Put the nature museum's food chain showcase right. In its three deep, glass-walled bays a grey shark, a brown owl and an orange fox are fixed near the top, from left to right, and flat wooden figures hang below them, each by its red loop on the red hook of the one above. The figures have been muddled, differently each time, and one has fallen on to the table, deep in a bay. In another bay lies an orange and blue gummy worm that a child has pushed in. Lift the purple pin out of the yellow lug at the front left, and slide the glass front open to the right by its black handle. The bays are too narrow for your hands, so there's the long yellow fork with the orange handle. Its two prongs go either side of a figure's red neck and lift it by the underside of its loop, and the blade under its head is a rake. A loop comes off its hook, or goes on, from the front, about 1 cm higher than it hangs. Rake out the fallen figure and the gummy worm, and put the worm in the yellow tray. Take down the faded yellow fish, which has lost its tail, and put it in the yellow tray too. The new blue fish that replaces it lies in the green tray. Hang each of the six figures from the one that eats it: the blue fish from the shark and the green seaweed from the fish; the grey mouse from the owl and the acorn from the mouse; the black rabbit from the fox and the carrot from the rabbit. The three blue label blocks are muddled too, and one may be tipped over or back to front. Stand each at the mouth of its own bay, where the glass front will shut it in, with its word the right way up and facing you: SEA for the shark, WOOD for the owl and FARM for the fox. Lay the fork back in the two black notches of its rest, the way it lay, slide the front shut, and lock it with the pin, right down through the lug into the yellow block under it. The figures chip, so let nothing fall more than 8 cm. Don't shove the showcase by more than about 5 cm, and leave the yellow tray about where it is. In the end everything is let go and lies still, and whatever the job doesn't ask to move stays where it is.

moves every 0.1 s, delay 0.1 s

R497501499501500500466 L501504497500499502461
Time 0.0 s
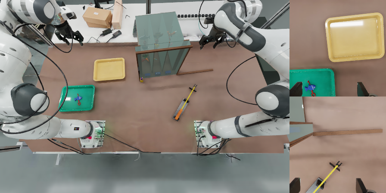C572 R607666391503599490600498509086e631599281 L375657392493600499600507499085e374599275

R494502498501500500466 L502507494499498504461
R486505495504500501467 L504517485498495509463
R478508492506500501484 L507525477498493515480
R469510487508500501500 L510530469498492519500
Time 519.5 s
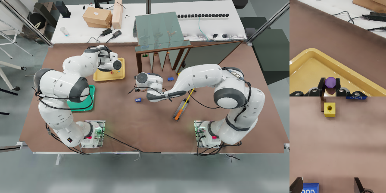C572 R491739339500599512599498514080e593622299 L400737419450564558575499566017e403616299

R469510477469500498500
R468513481468500499500
R467514484467500500500
R467515487467500500500
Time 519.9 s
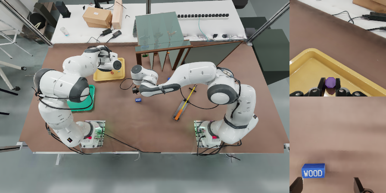C572 R487740332506599487599496514080e589631305 L400737419450564558575499566017e403616299

R467515489468500500500
R469521489473500501500
R471525488478500502500
R475524486484500503500
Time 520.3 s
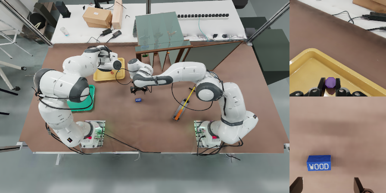C572 R483743330509592463599496514080e583646311 L400737419450564558575499566017e403616299

R480520485489500503500
R484515486492500504500
R487510487493499503500
R489508488494499504500
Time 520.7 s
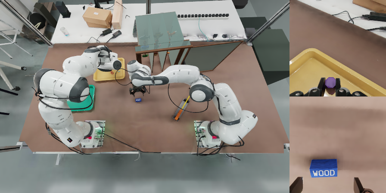C572 R480750328509589456599496514080e579656312 L400737419450564558575499566017e403616299

R489509489494499504500
R489511489495499504500
R489513488495500504500
R488513489495500504500
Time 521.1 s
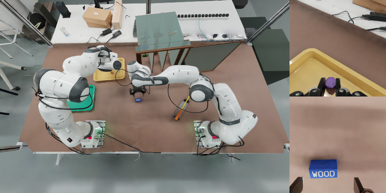C572 R480751328510589456599496514080e579657312 L400737419450564558575499566017e403616299

R489511489495500504500
R490508490495500503500
R490506491495499503500
R490505491495499504500
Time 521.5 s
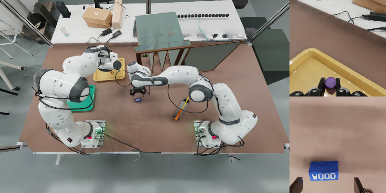C572 R480753328509589456599497514080e579658312 L400737419450564558575499566017e403616299

R490505491496499504500
R490505493496500503500
R493504497
R495503500
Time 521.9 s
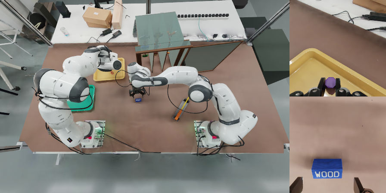C572 R478754325507587452599500514080e578659312 L400737419450564558575499566017e403616299

R498501502
hold
R501498501
R502498500
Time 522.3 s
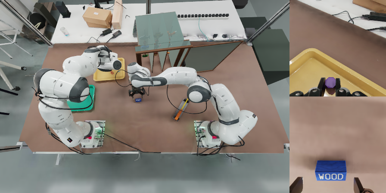C572 R477755325506587452599501514080e578660312 L400737419450564558575499566017e403616299

R502498499
R503499499
R503499499
R503499500
R502499500
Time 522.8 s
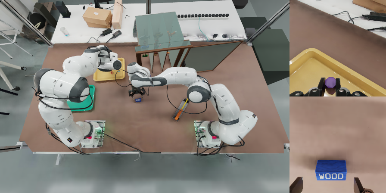C572 R477754325506587452599501514080e577660312 L400737419450564558575499566017e403616299

R502499500
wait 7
R501500500
R501502499
R502506497
R502510496500500499500
R502514494
R501516493500500498500
R500517493
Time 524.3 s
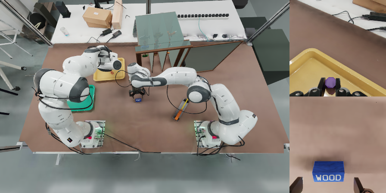C572 R478756325508587452599499515080e577660312 L400737419450564558575499566017e403616299

R498514494
R497515495
R497516495499501500500
R497517495
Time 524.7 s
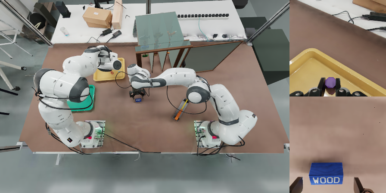C572 R479758324510587452599498515080e577661311 L400737419450564558575499566017e403616299

R497517495499501500500
R496515496
R495512497
R494510498
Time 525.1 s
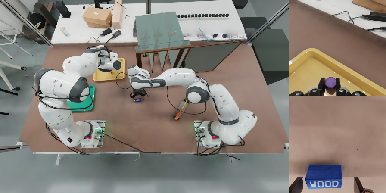C572 R480760323510586451599497516080e577662311 L400737419450564558575499566017e403616299

R494509499
R494509499
R494508499
R494506500
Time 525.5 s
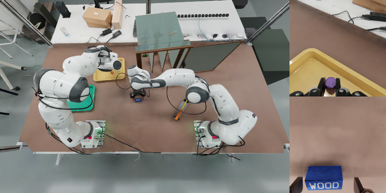C572 R480761322510586451599497515080e576663311 L400737419450564558575499566017e403616299

R496504501
R497501502
R498499502
R498498501
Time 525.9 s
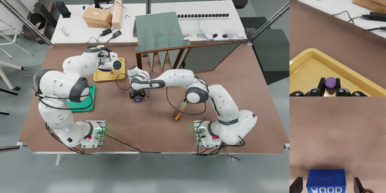C572 R479763322509586451599498515080e576664311 L400737419450564558575499566017e403616299

hold
hold
hold
hold
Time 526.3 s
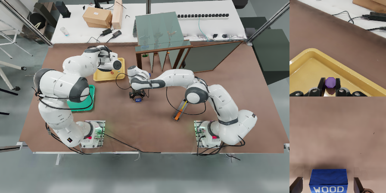C572 R478762322509587451599499515080e576664311 L400737419450564558575499566017e403616299

R502501500
R502501501
R502500501
R502500501
R502499501
R502499501
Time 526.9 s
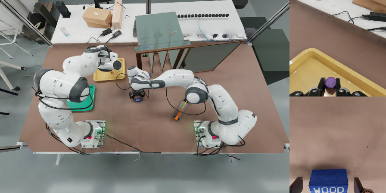C572 R478762322509587451599498514080e576664311 L400737419450564558575499566017e403616299

hold
hold
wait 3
R500500499500500500460
R500500499500500500460
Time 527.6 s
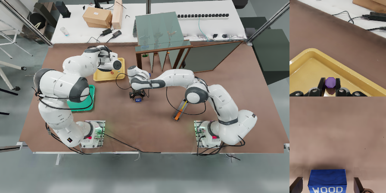C572 R478762323509587451599498514079e576664311 L400737419450564558575499566017e403616299

R500500499500500500460
R500500499500500500460
R501501500500500499460
R501501500500500499460
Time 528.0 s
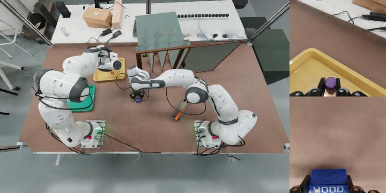C572 R478762323509587451599498515056e576664311 L400737419450564558575499566017e403616299

R500501500500500500460
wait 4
R500496500
R500491500
R500477500501500501490
R500464500501500502490
R506456506505500503490
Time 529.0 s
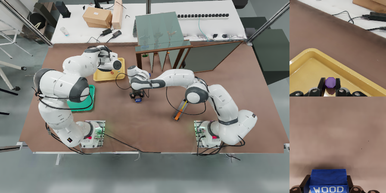C572 R478761322509586450599498514056e576663311 L400737419450564558575499566017e403616299

R514452511509500503490
R528462520515500502490
R539474526521500502490
R538486518517499500490
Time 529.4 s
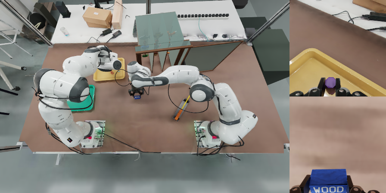C572 R477750328504591458599502513056e580654312 L400737419450564558575499566017e403616299

R544493518518499500490
R546496523521500500490
R541498522519500500490
R545496525520501500490
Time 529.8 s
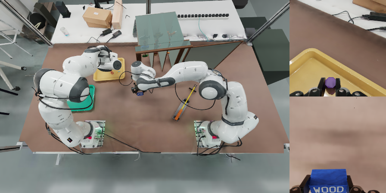C572 R485748336501597477599502515056e588639312 L400737419450564558575499566017e403616299

R548494529522501501490
R543493525519501501490
R546492527520501501490
R548491530522501501490
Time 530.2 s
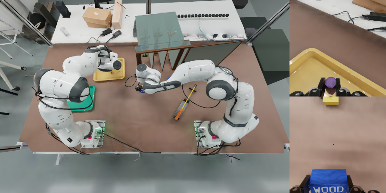C572 R491748343500600493599502515056e593631309 L400737419450564558575499566017e403616299

R543491525519501501490
R546491526520501502490
R547489529522501502490
R542489525518502502490
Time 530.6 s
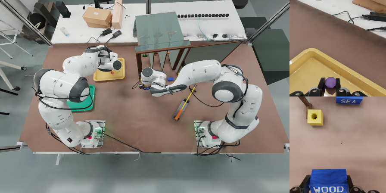C572 R500748353497599515599501516056e597624305 L400737419450564558575499566017e403616299

R544488525519502502490
R545486528521502502490
R539487523518502502490
R542487523518502503490
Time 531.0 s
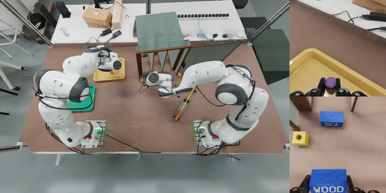C572 R507748360495595532599500516056e599619301 L400737419450564558575499566017e403616299

R543485527520501503490
R538485522516501503490
R541485523517502503490
R542484525519501504490
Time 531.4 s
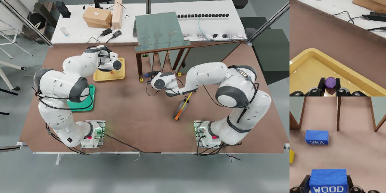C572 R515748369493586550599499516056e599617298 L400737419450564558575499566017e403616299

R537484520516502504490
R537488521514502504490
R537489525515501503490
R532497530512502503490e496499495
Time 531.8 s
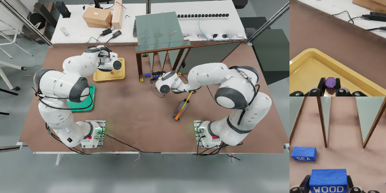C572 R522747378490575565599500516056e598617297 L400737419450564558575499566017e403616299

R527506533508503501490e492507502
R517516534504502500490
R507521533
R502521530
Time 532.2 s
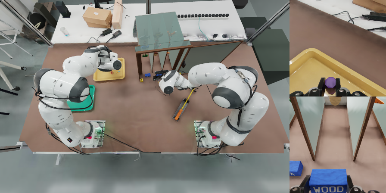C572 R528749386489568572599499516056e596618298 L400737419450564558575499566017e403616299

R501520527
R502517524
R504514522
R506510520
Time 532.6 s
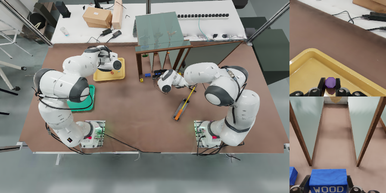C572 R527756393490567573599498515056e592625302 L400737419450564558575499566017e403616299

R507508517
R507505514
R507505510
R508506507
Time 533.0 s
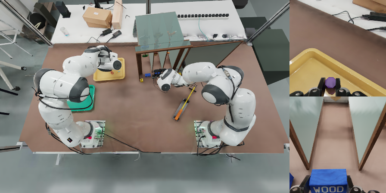C572 R526758396490567573599499515056e591628305 L400737419450564558575499566017e403616299

R508507506
R509507506
R509504506
R509502506
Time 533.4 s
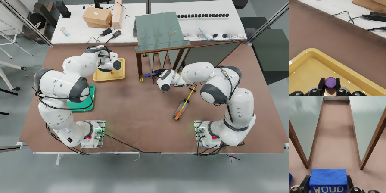C572 R526761397489567573599499515056e591629305 L400737419450564558575499566017e403616299

R509499506
R509498506
R509498505
R509498505
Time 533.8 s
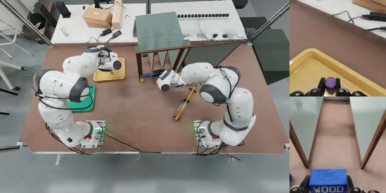C572 R526761397489568573599499515056e590630306 L400737419450564558575499566017e403616299

R509498504
R506498503
R503498501
R500497499
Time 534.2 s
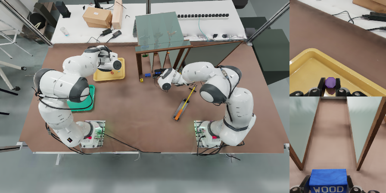C572 R528761398489568572599500515056e591630306 L400737419450564558575499566017e403616299

R499497498
R499497498
R499497498
R499497498
R499497498
R500497499
R500498499
R501499499
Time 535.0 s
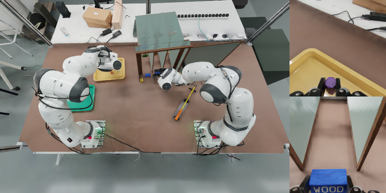C572 R528761398489568572599500515056e591630306 L400737419450564558575499566017e403616299

R502500499
R502500499
R502500499
R502500499
R502500499
R502500499
R502500499
R502500499500501500524
R502500499500501500524
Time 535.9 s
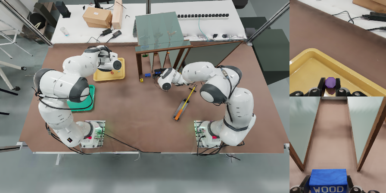C572 R528761398489568572599500515056e591630306 L400737419450564558575499566017e403616299

R501500499500501500524
R501499500500500500516
hold
hold
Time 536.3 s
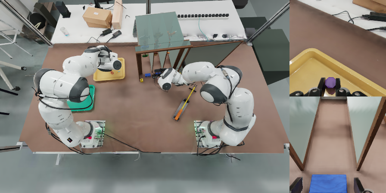C572 R528761398489568572599500515080e591629306 L400737419450564558575499566017e403616299

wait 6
R501497499
R501493498
R501482494
R502472490
R504462484
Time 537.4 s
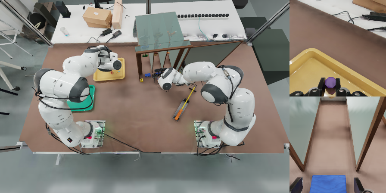C572 R528759398489568572599501515080e592628305 L400737419450564558575499566017e403616299

R506455479
R520466475498501498500
R533479473497502498500
R543491474496503498500
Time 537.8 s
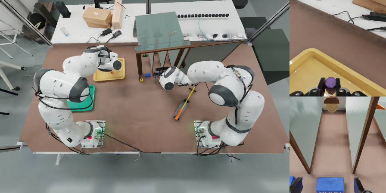C572 R530748393488567573599502515080e596620300 L400737419450564558575499566017e403616299

R547498474497502498500
R546499474
R545498474
R532496482
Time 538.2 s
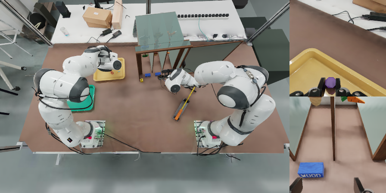C572 R543747386491570571599500513080e602613295 L400737419450564558575499566017e403616299

R531494482
R531493482502499501500
R533494481
R529494484
